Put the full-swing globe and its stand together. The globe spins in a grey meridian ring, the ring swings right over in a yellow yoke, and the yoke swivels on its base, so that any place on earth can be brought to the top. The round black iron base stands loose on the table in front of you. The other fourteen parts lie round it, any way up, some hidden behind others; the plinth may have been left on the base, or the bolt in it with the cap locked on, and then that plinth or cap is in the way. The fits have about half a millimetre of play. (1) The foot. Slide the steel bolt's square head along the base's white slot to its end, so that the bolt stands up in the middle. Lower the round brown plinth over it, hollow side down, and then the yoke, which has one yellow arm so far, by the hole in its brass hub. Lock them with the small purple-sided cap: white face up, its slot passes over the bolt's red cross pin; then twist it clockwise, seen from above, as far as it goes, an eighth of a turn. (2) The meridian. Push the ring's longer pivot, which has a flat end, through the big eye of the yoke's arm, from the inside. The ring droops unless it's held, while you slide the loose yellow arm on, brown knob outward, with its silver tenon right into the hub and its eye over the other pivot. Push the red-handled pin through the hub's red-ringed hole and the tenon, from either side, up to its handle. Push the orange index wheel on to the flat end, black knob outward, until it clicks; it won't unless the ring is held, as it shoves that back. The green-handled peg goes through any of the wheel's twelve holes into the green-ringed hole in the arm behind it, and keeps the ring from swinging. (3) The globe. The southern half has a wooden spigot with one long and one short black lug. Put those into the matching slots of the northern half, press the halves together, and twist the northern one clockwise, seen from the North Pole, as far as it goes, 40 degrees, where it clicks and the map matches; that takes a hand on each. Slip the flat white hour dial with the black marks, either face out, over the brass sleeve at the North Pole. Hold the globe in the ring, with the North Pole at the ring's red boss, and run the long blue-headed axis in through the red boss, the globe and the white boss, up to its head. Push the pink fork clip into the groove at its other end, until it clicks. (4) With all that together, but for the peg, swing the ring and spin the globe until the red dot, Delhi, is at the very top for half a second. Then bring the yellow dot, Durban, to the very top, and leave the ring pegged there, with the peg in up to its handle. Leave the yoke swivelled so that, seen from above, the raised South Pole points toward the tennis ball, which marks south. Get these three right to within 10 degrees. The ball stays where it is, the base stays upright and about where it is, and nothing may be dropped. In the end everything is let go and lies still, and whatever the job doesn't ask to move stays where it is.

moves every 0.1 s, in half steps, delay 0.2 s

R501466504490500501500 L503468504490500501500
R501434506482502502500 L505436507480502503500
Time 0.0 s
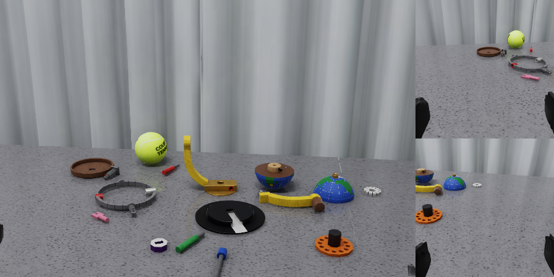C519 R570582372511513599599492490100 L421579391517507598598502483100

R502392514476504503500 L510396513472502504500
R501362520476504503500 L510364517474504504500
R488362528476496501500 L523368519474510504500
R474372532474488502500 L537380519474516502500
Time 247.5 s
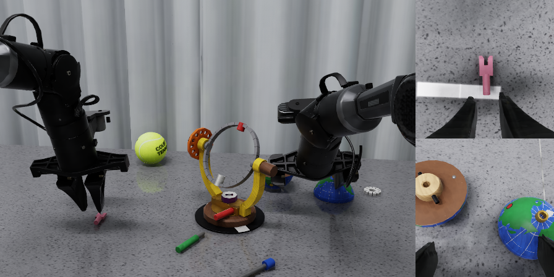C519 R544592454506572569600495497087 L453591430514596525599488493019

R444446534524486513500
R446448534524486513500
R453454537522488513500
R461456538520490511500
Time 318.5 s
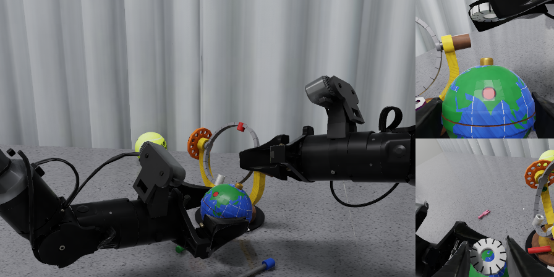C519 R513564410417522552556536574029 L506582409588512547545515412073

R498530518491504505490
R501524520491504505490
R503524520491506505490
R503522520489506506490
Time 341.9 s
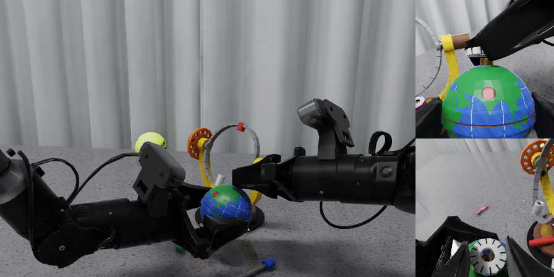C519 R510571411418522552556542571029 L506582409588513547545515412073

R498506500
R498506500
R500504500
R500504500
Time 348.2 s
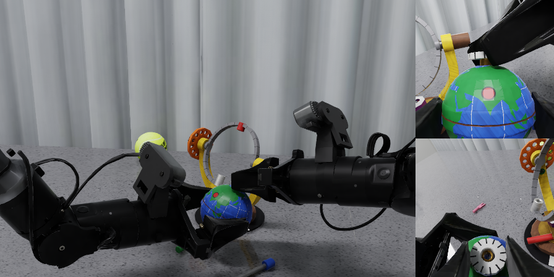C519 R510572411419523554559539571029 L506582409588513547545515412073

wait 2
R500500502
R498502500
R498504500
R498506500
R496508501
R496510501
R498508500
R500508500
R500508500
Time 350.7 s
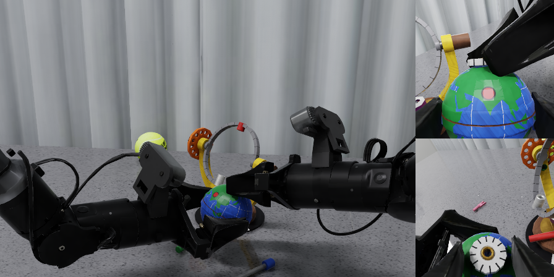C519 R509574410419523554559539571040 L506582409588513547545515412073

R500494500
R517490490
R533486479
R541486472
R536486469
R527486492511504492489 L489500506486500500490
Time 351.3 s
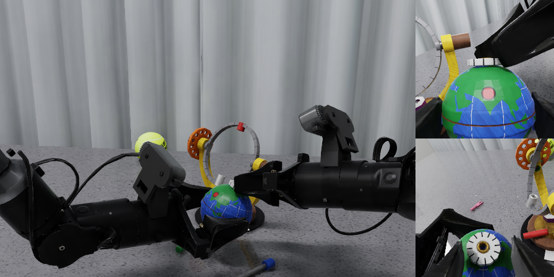C519 R513573409420523555560539570040 L506582409588513547545515412073

R525484519524510485489 L478502513472498500490
R525484537531516476495 L466506519460494501490
R531482548534522471500 L461512522456492502490
R533478552534526469500 L455514522454488504490
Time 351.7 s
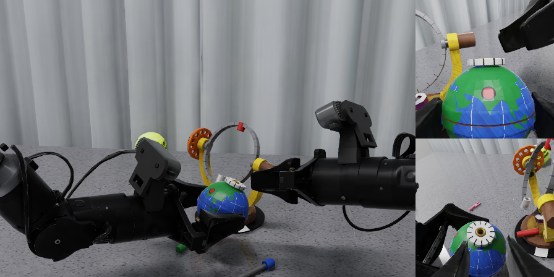C519 R517570408422523558562531572030 L504581410588515546545507411073

R535476550534526469500 L449514525456484504490
R537476545532524467500 L449510525459482508490
R538476543532524465500 L449508525463482509490
R538478539527524464500 L462494519474486516490
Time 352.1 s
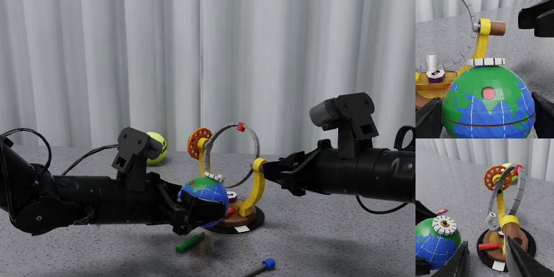C519 R523568416434524571574507567030 L497581413584526547552486415073

R537478535527524462500 L472484516484490518490
R539480531523522459500 L482464519499492522490
R540482527520522457500 L487452522511492525490
R537484521514518456500 L484442532519486522490
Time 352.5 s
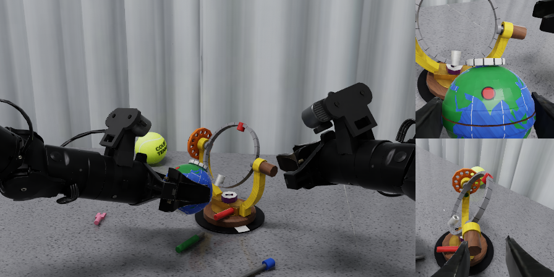C519 R530566422448525582580481557030 L492576415580535548556479420073

R534488515512516456500 L483438537523482519490
R523488509508510467500 L481460535516482516490
R521492503505508465500 L481472539514482512490
R522494501502508459500 L484478543514480510490
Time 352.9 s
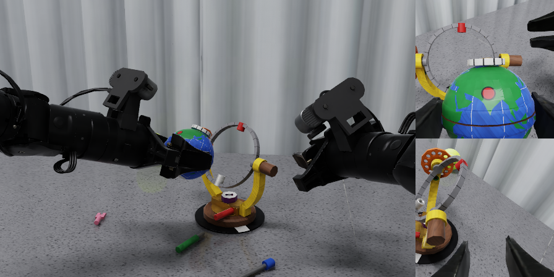C519 R537566425463530588579459547030 L493563418578535552558493419073

R524498497499506452500 L488492542510480511490
R525502492497504450500 L492510542503482510490
R525504489493502450500 L489524534497484508490
R524504485493500447500 L486530528495486511490
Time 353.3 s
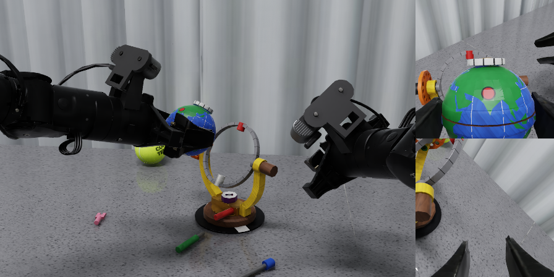C519 R541567425475539589570444544030 L493557421576530557559501420073

R524504481490498445500 L483526525495486511490
R527502478488496443500 L483524523495486511490
R527506474484492446500 L483524523497486508490
R522510469483490448500 L483524523497486508490
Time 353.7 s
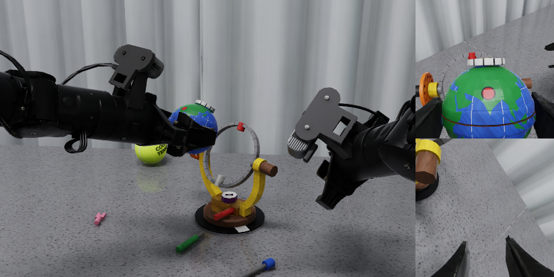C519 R545570422487549586555432548030 L494557422576531557560501420073

R515512464481486452500 L484522518497488508490
R511512460479482452500 L487518512497492506490
R504514457478478455500 L493510507499496504490
R500516454474476459500 L498504502
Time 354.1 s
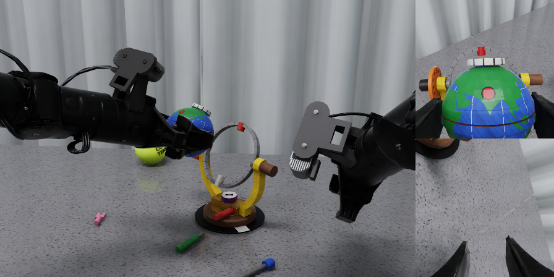C519 R548573416495562578535427559030 L492559424572533561564502423073

R495516450474472461500
R493516448473468463500
R489518449473464467500
R487518451474462469500
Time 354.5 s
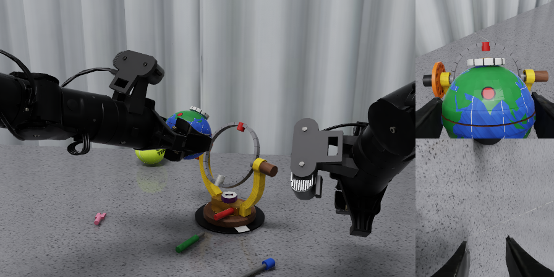C519 R546576407497574567514434574030 L492560424571535561565502424073

R480518458474462471500
R477516467472462472500
R472520484470462472500
R467528496468462472500
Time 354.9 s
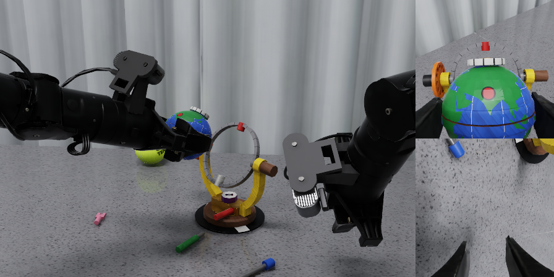C519 R541579400492583555492445583030 L492560424571535561565503424073

R462536505466460474500
R461540509466460476500
R463540507469462478500
R468540504471466480500
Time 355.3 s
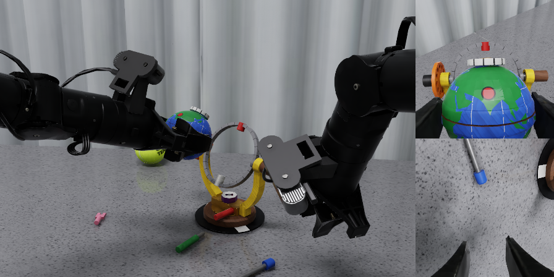C519 R533581400489591540470459586030 L492560424571535561565503424073

R478536499475470481500
R491528493481480482500
R499524490484484484500
R501524490484486486500
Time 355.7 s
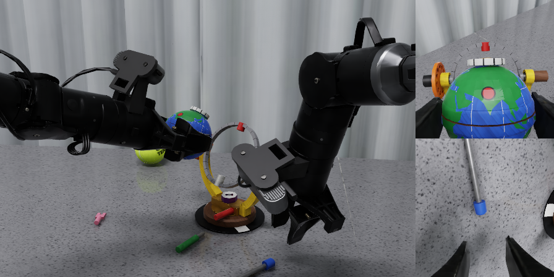C519 R525586403488595527454470584030 L492560424571535561565503424073

R503524490484486486500
R502522488486486486500
R504520485486486488500
R504520485486488488500
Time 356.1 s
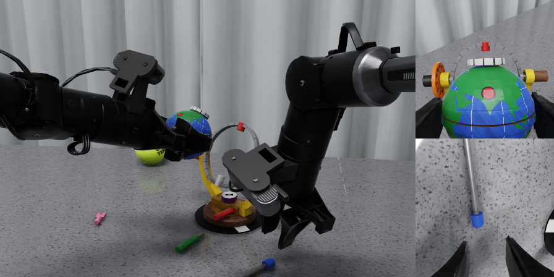C519 R522588405488597522449475582030 L492560424571535561565503424073

R506520485486488488500
R510516483488490487500
R514512482490492487500
R516508482490494487500
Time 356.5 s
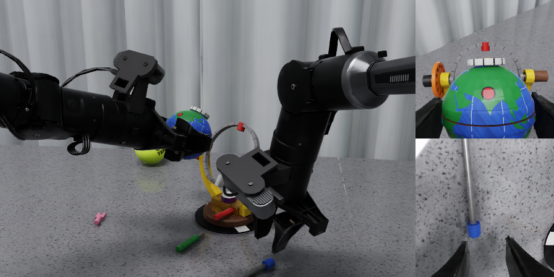C519 R520591405487597519445477581030 L492560424571535561565503424073

R516508482490494487500
R518508481490494487500
R517506479492496489500
R516506484492496489500
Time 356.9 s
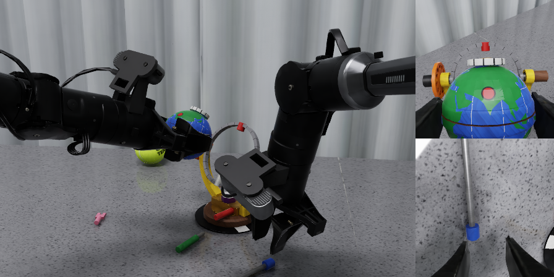C519 R520591405487598518444478580030 L492560424571535561565503424073

R513504490497498492500
R511502494
R506500497
hold
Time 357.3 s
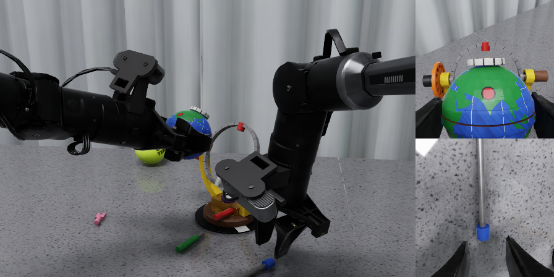C519 R521592403490598515442482580030 L492560424571535561565503424073

hold
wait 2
R500512500498502500500
R500520500
R498518500
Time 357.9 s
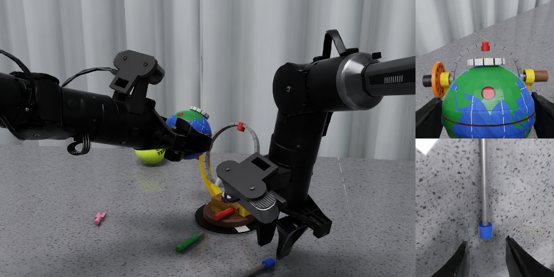C519 R522592403491599514442483580030 L492560424571535561565503424073

R496522503
R495522509502504500500
R495520509
R495522509
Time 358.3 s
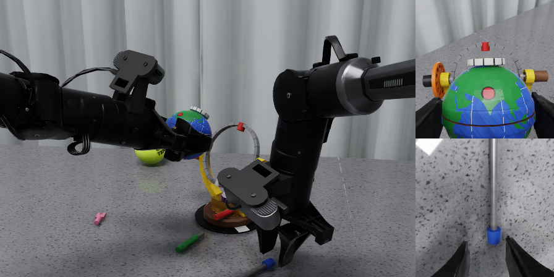C519 R522594402492599513442485580030 L492560424571535561565503424073

R495522511
R495518511
R495518511
R495518509
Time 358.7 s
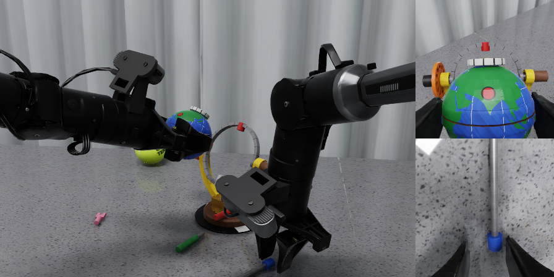C519 R522597402493599513443485581030 L492560424571535561565503424073

R495516509
R497512506
R497508506
R497508506
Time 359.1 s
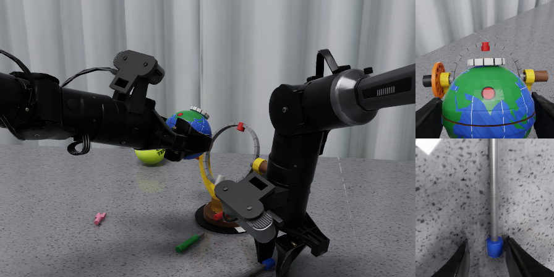C519 R522598403493599513443485581030 L492560424571535561565503424073

R497506506
R497506506500500502492
R499506506500500502492
R499506504
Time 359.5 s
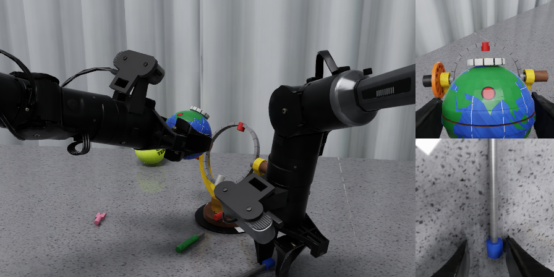C519 R522599403493599513443485581028 L492560424571535561565503424073

R498504502
R498504502
R498504502
R498504502500500500487
R498504500500500500487
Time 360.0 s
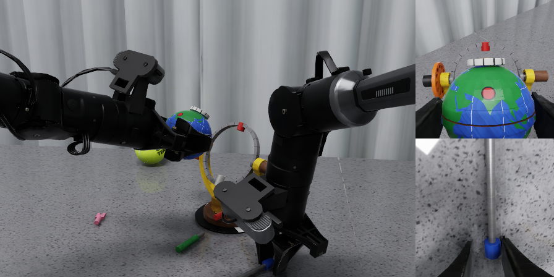C519 R521599403492599514443484581022 L492560424571535561565503424073

R500502500498500500495
hold
hold
hold
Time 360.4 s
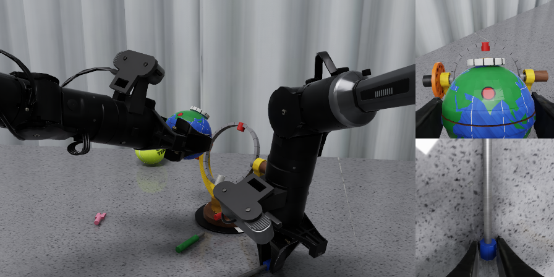C519 R521599404492599514443484580013 L492560424571535561565503424073

R500502498498502500487
hold
hold
hold
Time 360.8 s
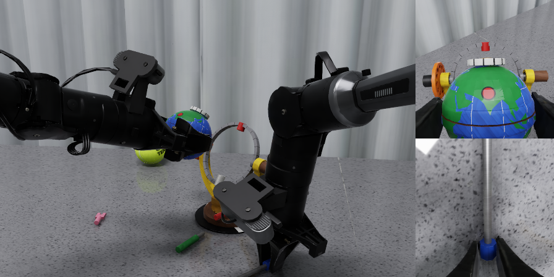C519 R521599404492599514443484580013 L492560424571535561565503424073

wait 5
R507494489
R513486480
R518480471
R523474464
R525468464504498499490
R524462466
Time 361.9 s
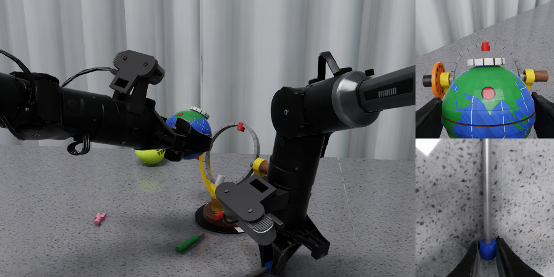C519 R522599402492599513443485581013 L492560424571535561565503424073

R520456471508498503490
R521458473508500503490
R521460473508498503490
R518464471508498503490
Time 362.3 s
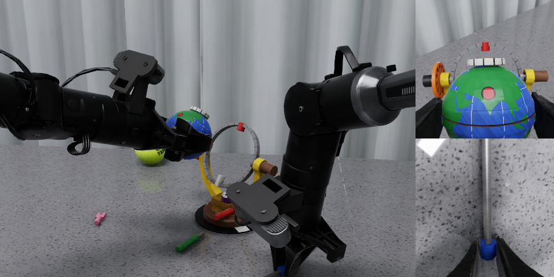C519 R525596396492599513444485581013 L492560424571535561565503424073

R518466471508498503490
R518468469508498503490
R518470469510498503490
R518472469510498503490
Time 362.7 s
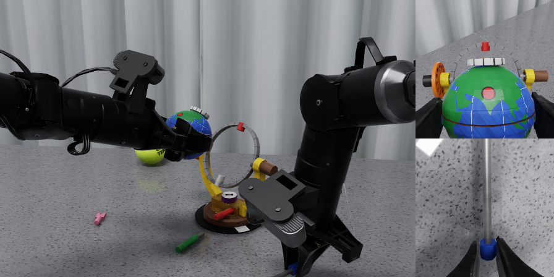C519 R528593391491598515444483581013 L492560424571535561565503424073

R516474472510498503490
R517474473510498503490
R519476473510500503490 L498502484494488503490
R519478473510500503490 L498504470489478506490
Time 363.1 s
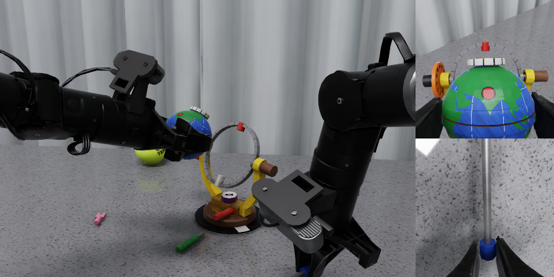C519 R531590386490598518444480580013 L492560424571535561565503424073

R530476482518502502490 L489498465489468506490
R541472490526506498490 L481488468490460503490
R544464526536510495490 L488484486498460500490
R545456562541514492490 L494486501504464501490
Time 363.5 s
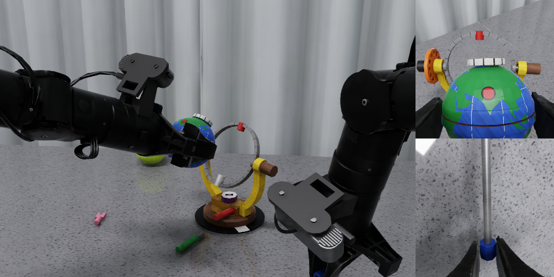C519 R534588380489597521445476580013 L493561419563541566572500431073

R534458572537514493490 L494490513506470503490
R531450579540512495490 L498498518507474507490
R532442584544512494490 L501502520509476509490
R525444577540508495490 L498500518512480511490
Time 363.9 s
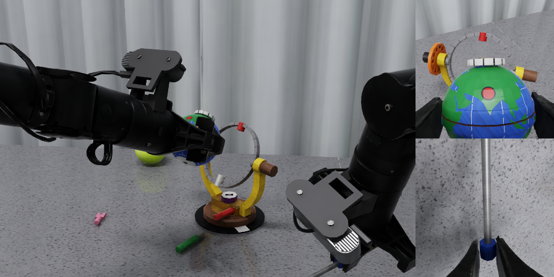C519 R541584385495593535449467580013 L495559416554541574582496443073

R522444572538506495490 L499498520514480510490
R519444568536504495490 L501494520516478510490
R517440568537504493490 L506492517517476508490
R517438568537504493490 L506488515519474507490
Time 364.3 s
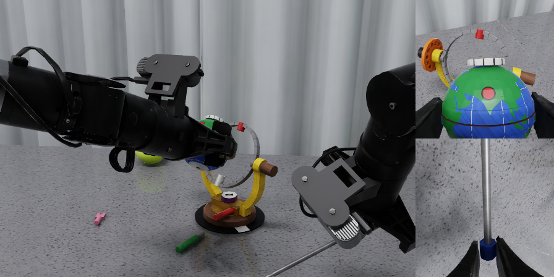C519 R545579393500587548453457577013 L499561415548542577586495449073

R515436569538504495490 L504484514521474505490
R515434567538502495490 L502478514523474505490
R513432567538500495490 L490476517523480507490
R513428565539500493490 L481472521521486507490
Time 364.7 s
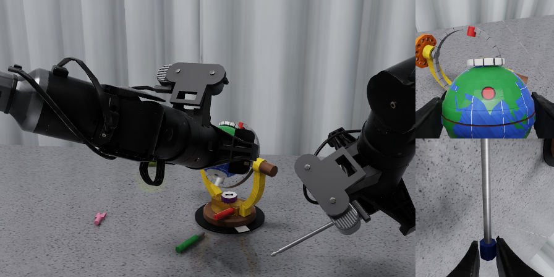C519 R548575400504581558455450573013 L505563414541542581590495457073

R511424565539498493490 L475470522521488509490
R511420563540498495490 L473468522521490509490
R508418561542496494490 L473470522521490509490
R506414560542496494490 L473470522521490509490
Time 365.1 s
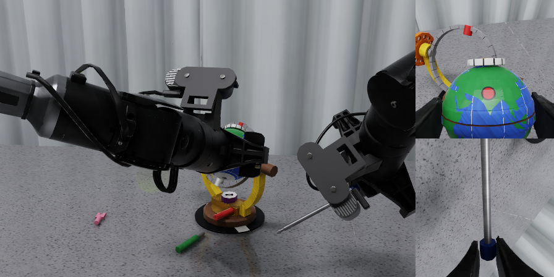C519 R551569407508574567455443568013 L507564414539541583591495459073

R507400566547494491490 L474474520517492508490
R506388570551492491490 L482482513513494506490
R502402556543492492490 L487488508509496505490
R495396553545488492490 L491494505505498503490
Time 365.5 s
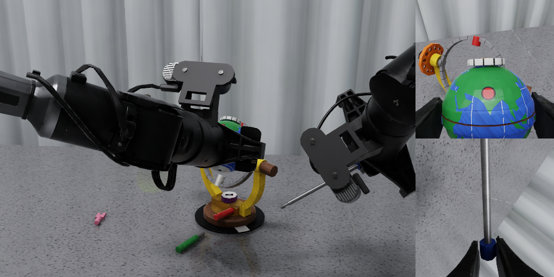C519 R553562414511563577455435560013 L505561416536536586592500462073

R493388553549486491490 L494498503
R491386552549486491490 L496500501
R483376549551482489490
R476370546551478487490
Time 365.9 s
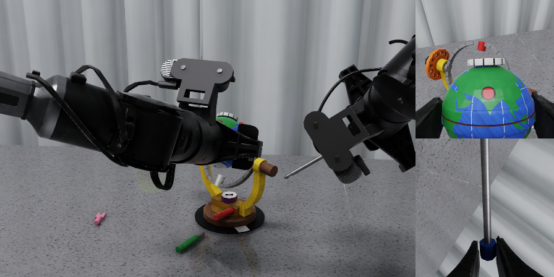C519 R555553421511550586452427549013 L504560416534535587593502463073

R475380538545478488490
R466380533544472486490
R457376528546468486490
R462392519541472486490
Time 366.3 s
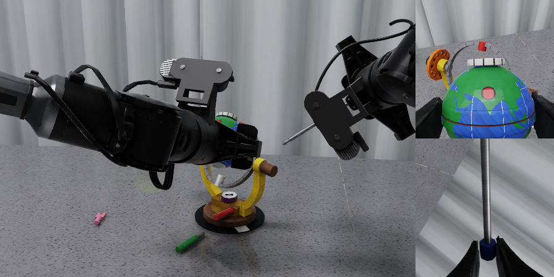C519 R553542428507534594446422532013 L504560416534535587593502463073

R456388514542468482490
R449382511544464480490
R442372506547458477490
R437370499547456475490
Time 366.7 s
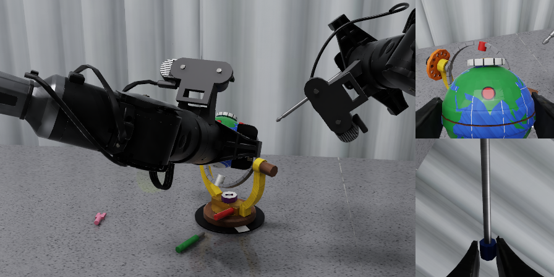C519 R550532432497520598439422514013 L504560416534535587593502462073

R436378489545456476490
R435388481541456476490
R436410473535456473490
R437428468528456472490
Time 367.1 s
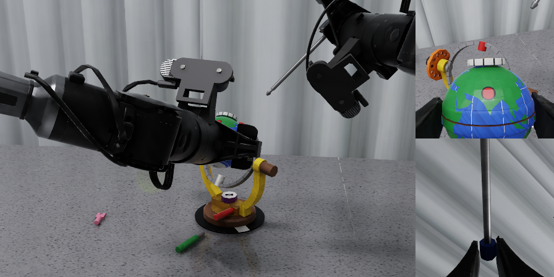C519 R542519435479503598431429487013 L504560416534535587593502462073

R441456466516456470490
R445476465508458471490
R461488497503466475490
R474490534499476480490
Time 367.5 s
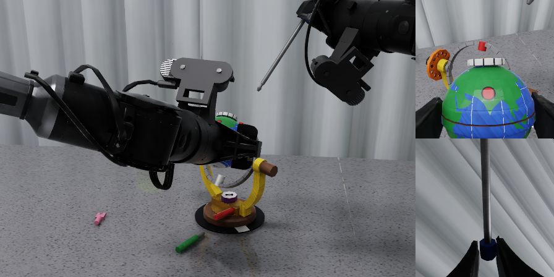C519 R533515434456500590426443464013 L504560416534535587593502462073

R489482540502486488490
R501476550505496495490
R504468556508500501490
R505462564511502505490
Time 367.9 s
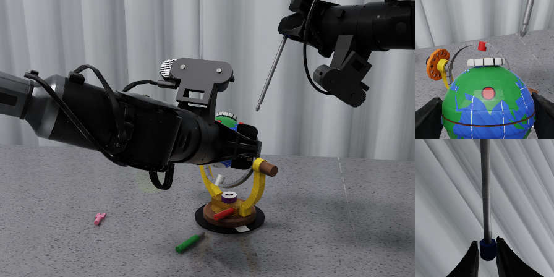C519 R527521439443512581426450455013 L504560416534535587593502462073

R506454542513502504490
R504456530513502504490
R501456524515502504490
R501454522515502504490
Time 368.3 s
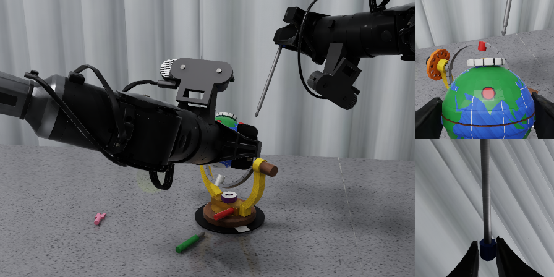C519 R528526451442515580425450456013 L504560416534535587593502462073

R498452516517504506490
R499440504517504506490
R497436492517504508490
R496434486517504508490
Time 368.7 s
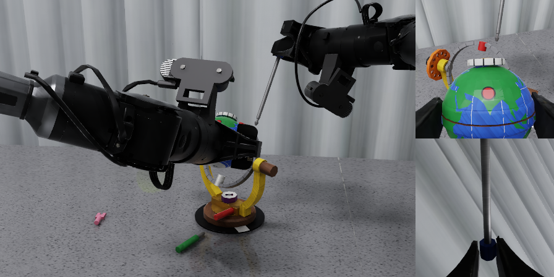C519 R528532457442517580425451456013 L504560416534535587593502462073

R496436484519504507490
R496442484517504508490
R496444484515504508490
R496444484515504508490
